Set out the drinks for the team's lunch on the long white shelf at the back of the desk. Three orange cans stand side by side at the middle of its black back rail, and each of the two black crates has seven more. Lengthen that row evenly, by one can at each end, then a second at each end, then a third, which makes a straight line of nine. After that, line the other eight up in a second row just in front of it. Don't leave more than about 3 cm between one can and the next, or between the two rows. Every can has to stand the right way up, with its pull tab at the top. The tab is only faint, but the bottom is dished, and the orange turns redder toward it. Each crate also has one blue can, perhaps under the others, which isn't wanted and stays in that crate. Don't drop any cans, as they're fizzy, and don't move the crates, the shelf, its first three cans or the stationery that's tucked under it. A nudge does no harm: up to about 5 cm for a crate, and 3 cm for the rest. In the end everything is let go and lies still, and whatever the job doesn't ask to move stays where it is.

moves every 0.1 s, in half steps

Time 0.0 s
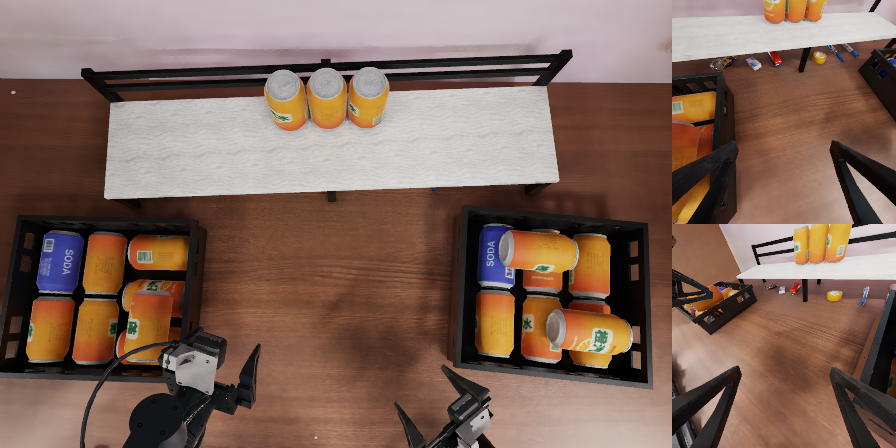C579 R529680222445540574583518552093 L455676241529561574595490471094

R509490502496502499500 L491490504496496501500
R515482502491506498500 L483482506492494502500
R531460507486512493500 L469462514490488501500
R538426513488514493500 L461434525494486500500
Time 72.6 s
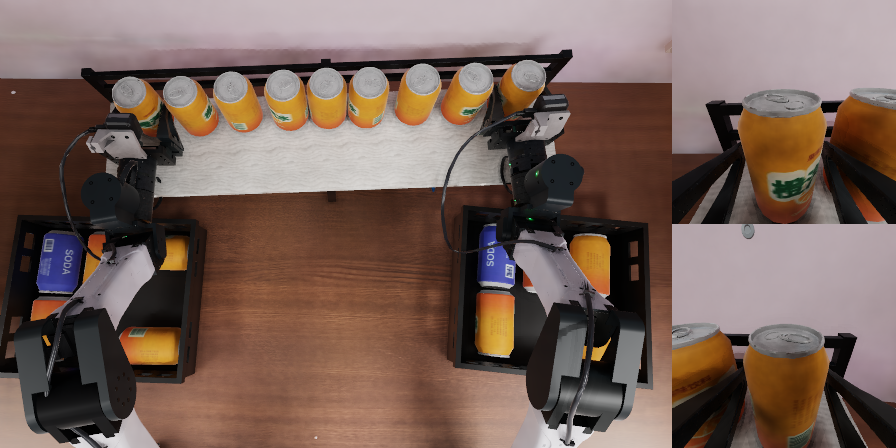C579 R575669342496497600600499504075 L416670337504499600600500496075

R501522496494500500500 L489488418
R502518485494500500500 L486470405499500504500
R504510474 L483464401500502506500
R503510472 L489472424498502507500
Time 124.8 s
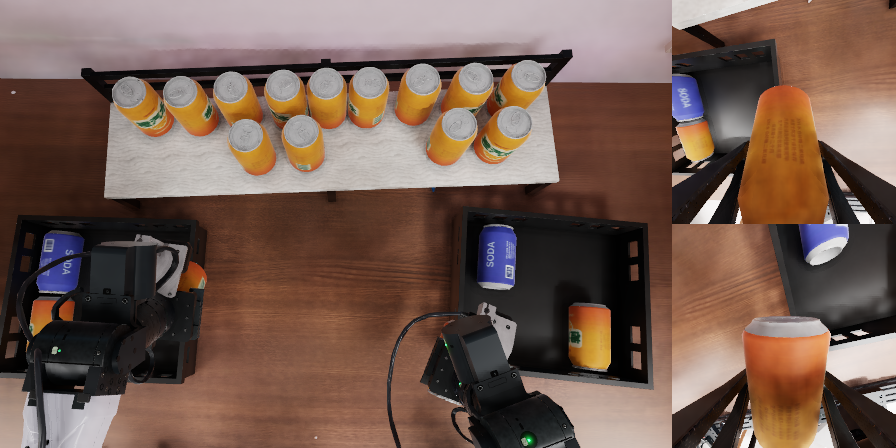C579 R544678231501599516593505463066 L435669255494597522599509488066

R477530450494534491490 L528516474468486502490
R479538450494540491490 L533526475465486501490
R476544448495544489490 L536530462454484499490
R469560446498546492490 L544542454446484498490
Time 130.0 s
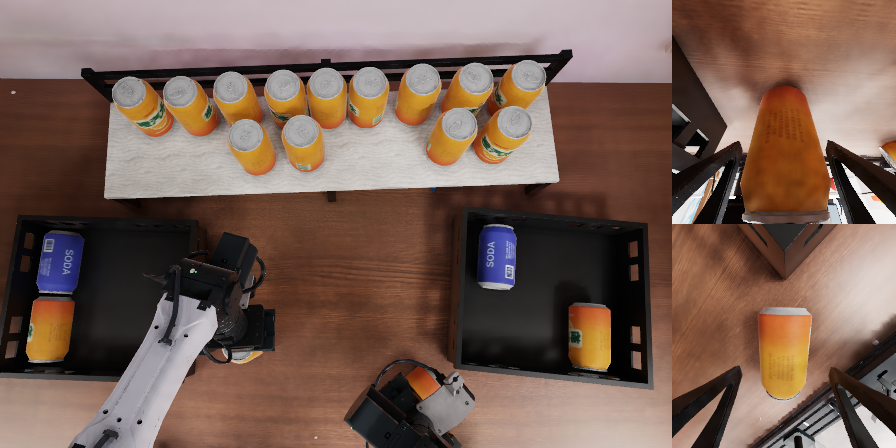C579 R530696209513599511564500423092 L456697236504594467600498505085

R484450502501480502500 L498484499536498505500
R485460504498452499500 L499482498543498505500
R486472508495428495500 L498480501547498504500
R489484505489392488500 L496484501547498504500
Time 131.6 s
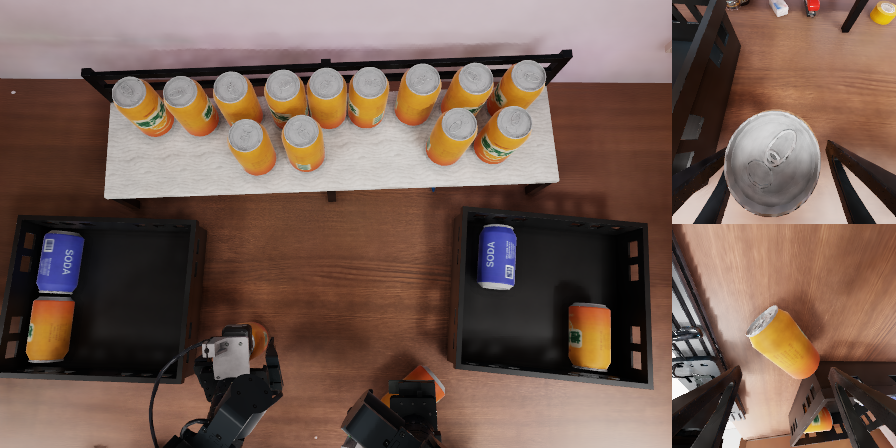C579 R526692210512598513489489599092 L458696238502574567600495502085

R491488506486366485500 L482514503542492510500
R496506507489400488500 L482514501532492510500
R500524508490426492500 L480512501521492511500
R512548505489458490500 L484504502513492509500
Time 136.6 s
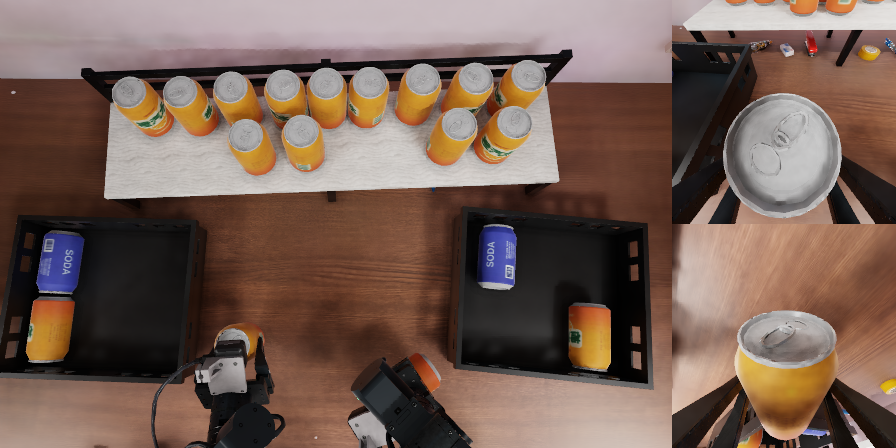C579 R523695221502598518448485584065 L456689238496560580600499506066

R471464565517536535490
R474464569518538537490
R479462570518538537490
R481460571518538537490
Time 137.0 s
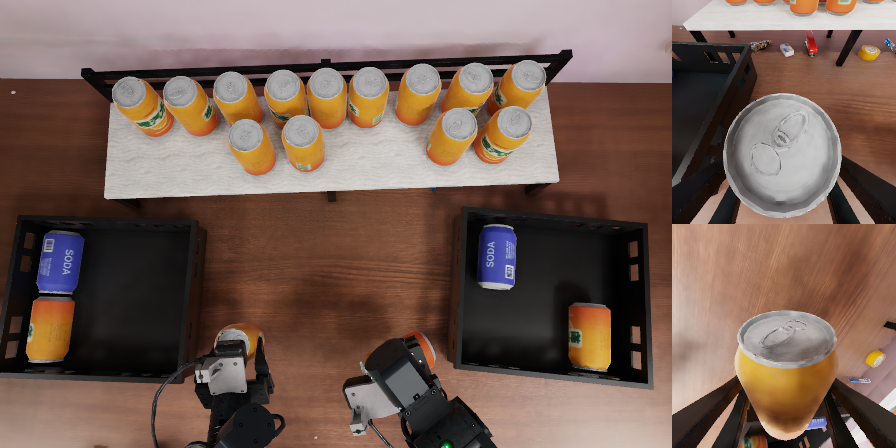C579 R520690232490595529468469590065 L456689238496560580600499506066

R484458572518538539490
R486456574521538540490
R490458575519536541490 L502490514503502495490
R492458572519536541490 L503478528504504493490
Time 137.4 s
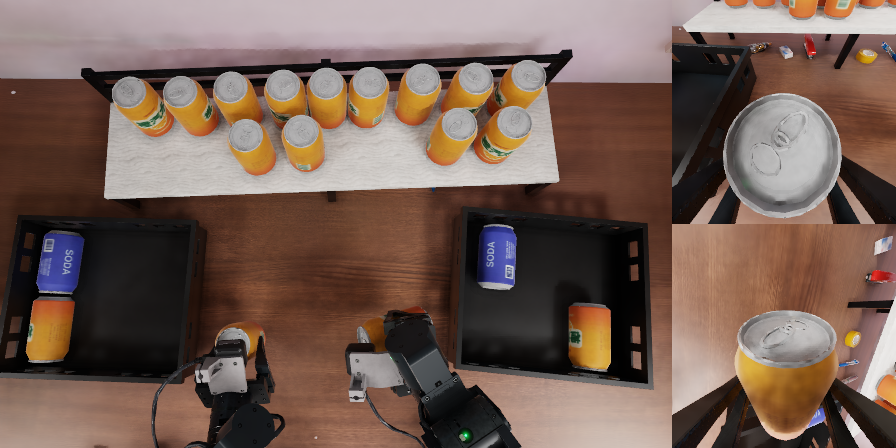C579 R520685244480588543492455589065 L456688240497558581600497506066

R494462572516536539490 L499476537503508495490
R494466572514534540490 L496478540500512500490
R496472571512534540490 L497478550497518505490
R496478571511534541490 L497478559496524507490
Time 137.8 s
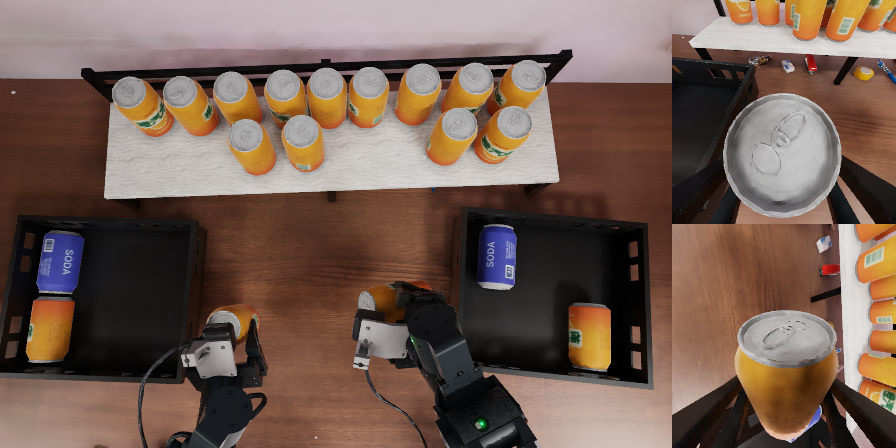C579 R520678256473578556517446583065 L453683247498556583600495506066

R495482567510534539490 L497476567496528507490
R496482565510534539490 L500472570495532505490
R497488546506526530490 L509480551495530503490
R500490548506526530490 L512476553497532503490
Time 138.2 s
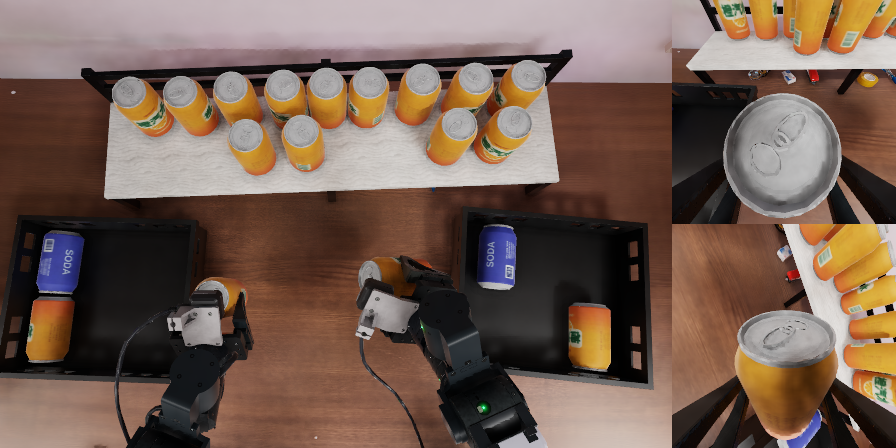C579 R520674265471569566538445574065 L450679258501557582600498499066

R500484558509528533490 L510472562498534501490
R502486549508522529490 L508474554500528500490
R507486552508526529490 L511470557502530499490
R506476563512528532490 L508470562499532498490
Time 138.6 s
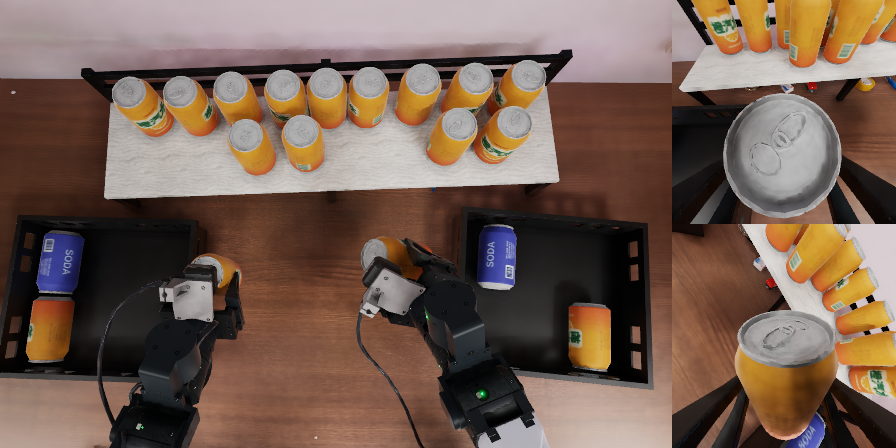C579 R521671273471561574553446566065 L448675267507558582600500492066

R503480553511524526490 L508476554499528498490
R510480555509528529490 L506474554499530498490
R511470567515534533490 L507476558495532497490
R515462581518538539490 L501472574495532497490
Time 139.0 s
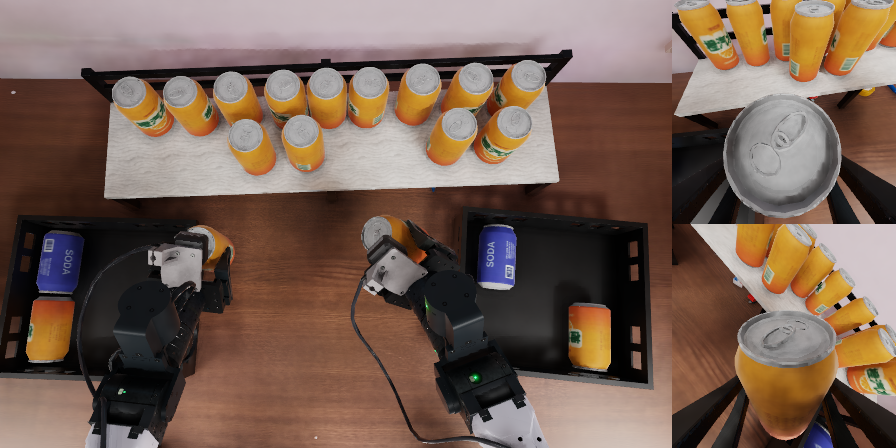C579 R521669279471554579565450558065 L446672276511559580599501485066

R517462580519540541490 L502468580499534496490
R516472560514530529490 L510474553503530495490
R515472558512530530490 L509476551503530495490
R517468564515532533490 L507476558500532494490
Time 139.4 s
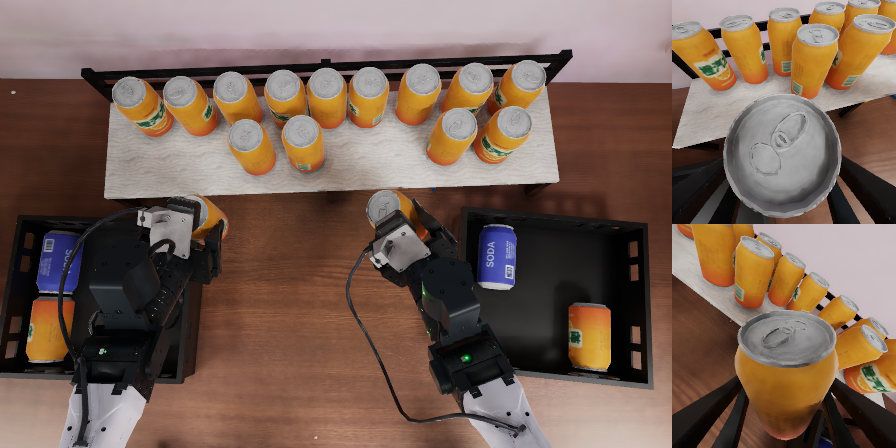C579 R522666289476544587580459543065 L444667288519560578597501476066

R515468558516528529490 L505478552500528494490
R517468560516530531490 L504476557502528493490
R517470566517532535490 L508476562502530493490
R517472558516528529490 L507480552504526493490
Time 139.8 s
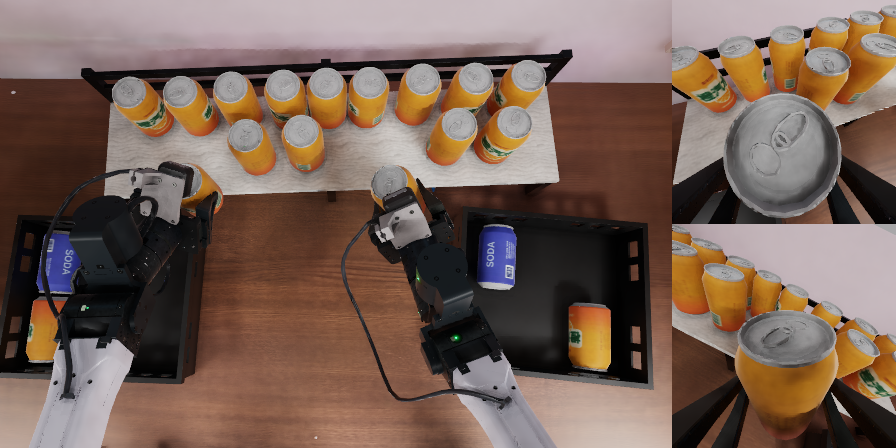C579 R522663296481536591589467532065 L442664298524560576595501469066

R517474560516530531490 L505486552502526493490
R519470565519534534490 L507488558502528493490
R520468577521538540490 L506492571504528493490
R523470579521538542490 L506498564502528493490
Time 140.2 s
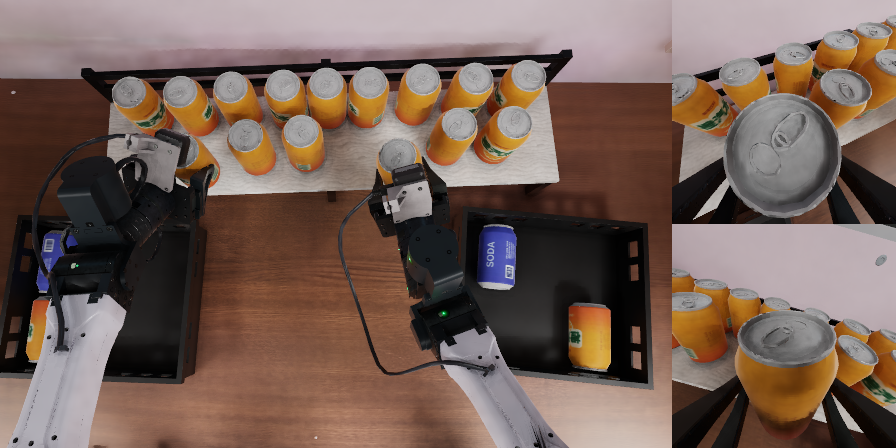C579 R524661307491526596597480515065 L441663310529560574593502462066

R524478578521538542490 L510506553502526493490
R528484575523536540490 L512510546504524493490
R527508563517530533490 L516520531504520493490
R523526550511524526490 L519526518504518493490
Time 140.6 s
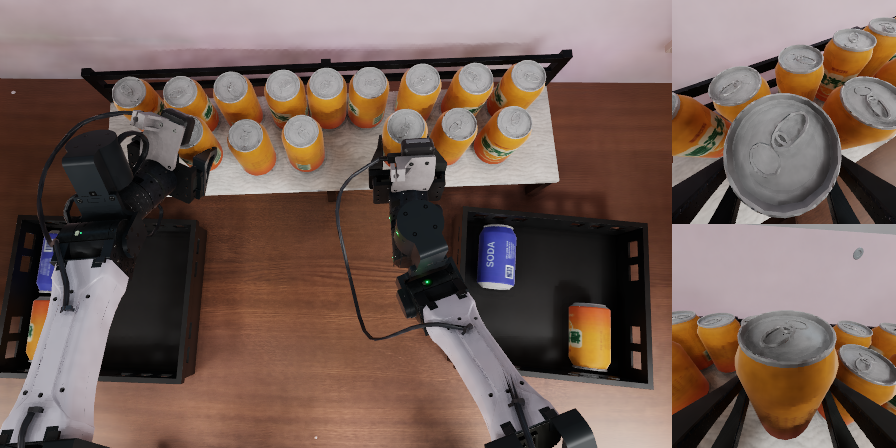C579 R526662318501518598600495500065 L442666318533560573590503458066

R521524534506518517490 L517520508504516491490
R519522524505514511490 L518518499502516491490
R517512518508510508490 L521522494497514490490
R515508517508508508490 L521528493496514491490
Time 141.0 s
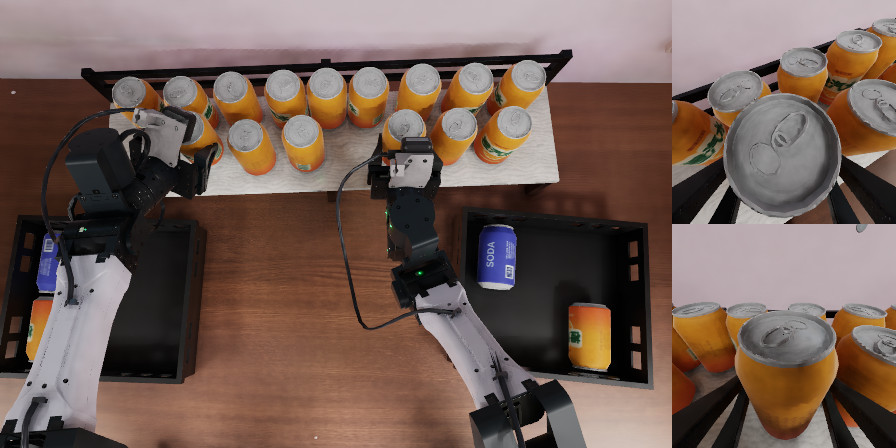C579 R526668320504519598600498497065 L442666320533558575590504457066

R514510515508508506490 L520534491494514491490
R514512515505508505490 L518534491494514491490
R514504513507506504490 L518530489496514491490
R513502511507506504490 L518526489496514491490
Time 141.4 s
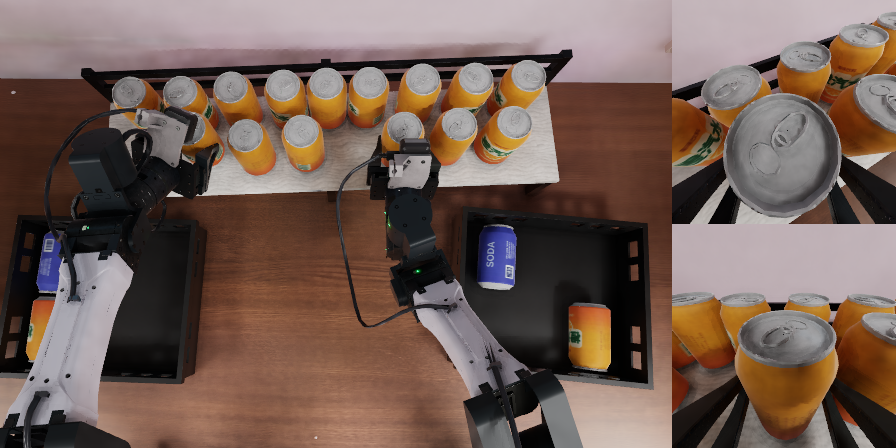C579 R526672320504520598600498496065 L442668320533558574590504457066

R511500510507506504490 L519528487496514491490
R510508508505506503490 L519532487494514491490
R510512508503506503490 L519534485494512491490
R510508508505506503490 L519532487494512491490
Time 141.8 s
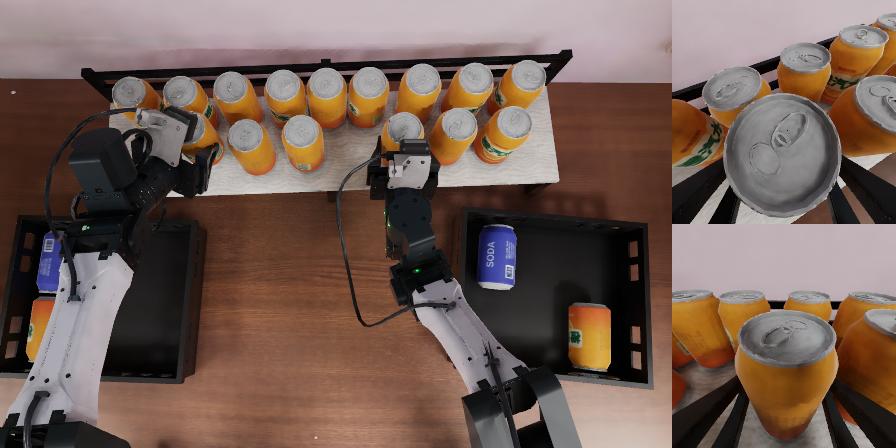C579 R526672321504520598600498496065 L442668320533558574590504457066

R510502508505506505490 L519532485494512491490
R510504506505504503490 L519532485494512491490
R510504506505506503490 L519532485494512491490
R510504506505506503490 L519532485494512491490
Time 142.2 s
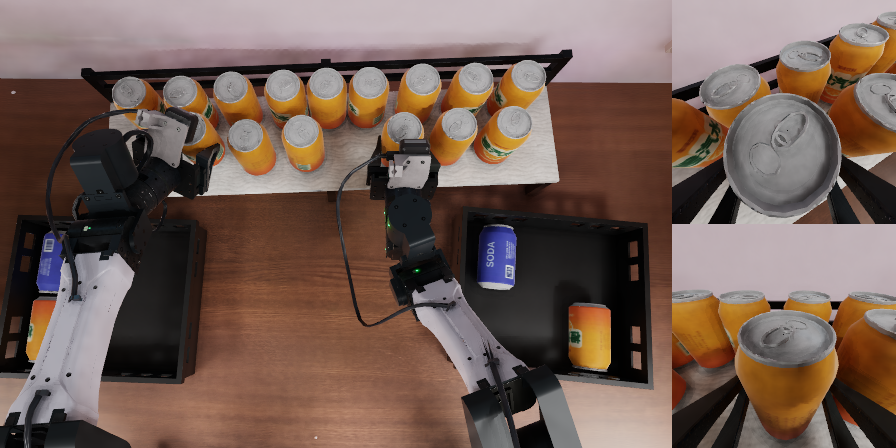C579 R526672321504520598600498496065 L442669320534558574590503457066

R510504506505506503490 L519528487494512491490
R510502506 L516520490494510493490
R509502504 L511508493497508497490
R507502502 L505502495
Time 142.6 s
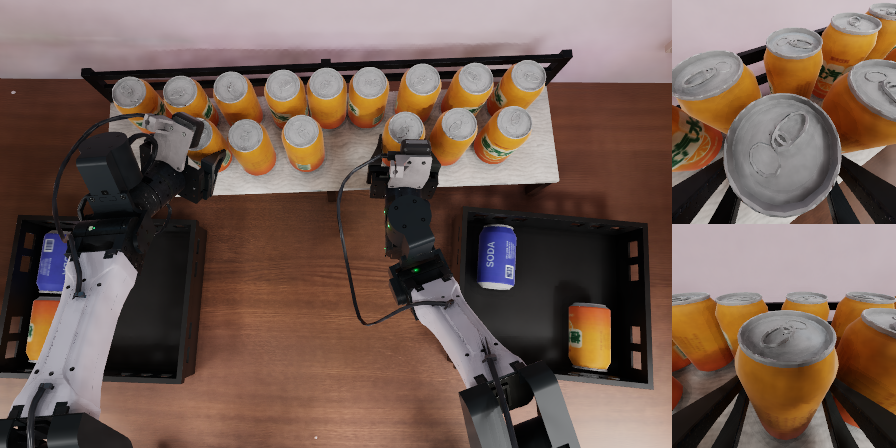C579 R527673321505518598600499495065 L444671319538559572588500453066

R505502503 L501502498
R505502503 L499502498
R504502501
hold
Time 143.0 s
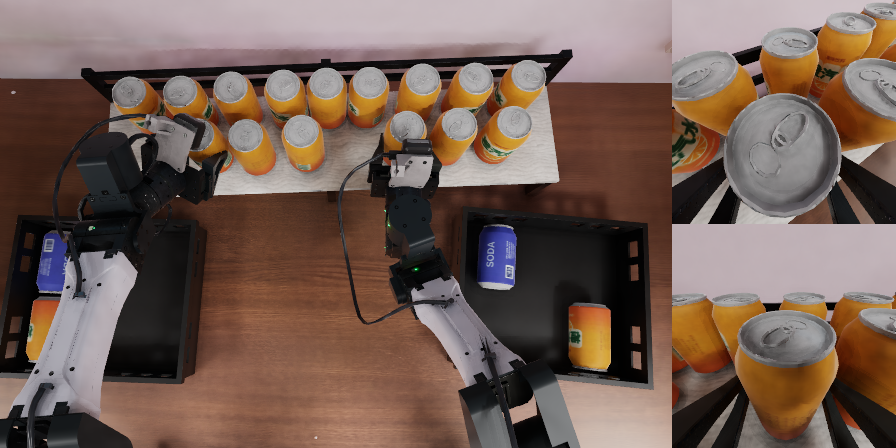C579 R527673321506518598600500494065 L445671319539559571587500452066

hold
hold
hold
R500502500498498501514 L500502500500500500514
R500502500498498501509 L500502500500500500509
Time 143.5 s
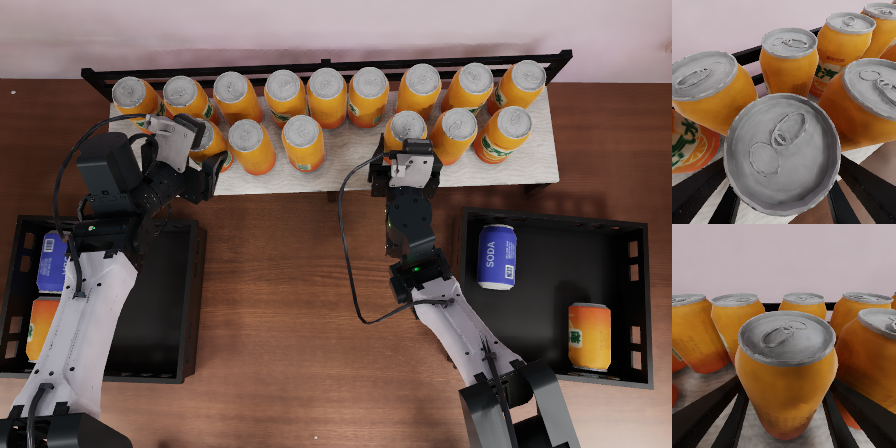C579 R528672322506517598600500493071 L445671319540558571587500451071

R500502500498498501507 L500502500500500500507
R497508495
R495510495
R495510495 L496502501
R495510495
R495508495
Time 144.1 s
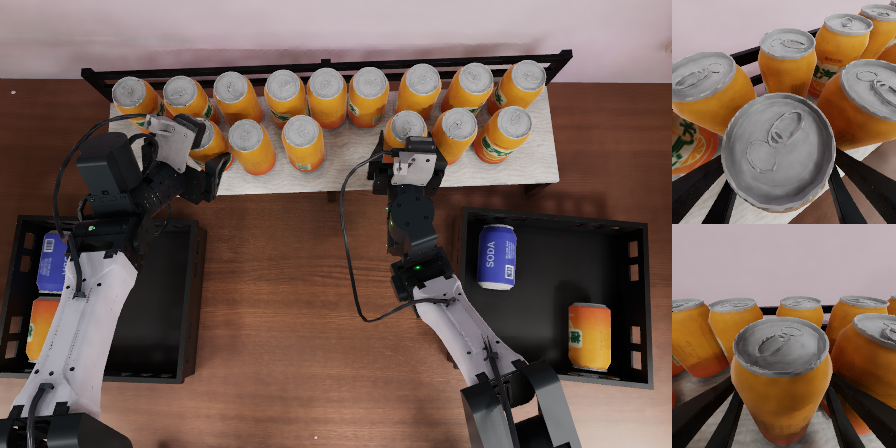C579 R528672322507517598600500493074 L445671318540558571587499451075

R497508495
R495502483 L494496491
R494496469 L489488480498498501500
R491484442 L483478465
